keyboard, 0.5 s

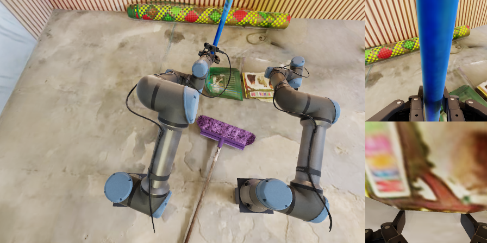R 844 1175 796, 38 93 -2, 5 0 100, 88. L 185 866 844, 35 48 81, 89 9 -44, 29. Camera 1183, 0 92 40, 100 0 0

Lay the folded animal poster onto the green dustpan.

R> a18 w10 q1 L> f2 s1 x29
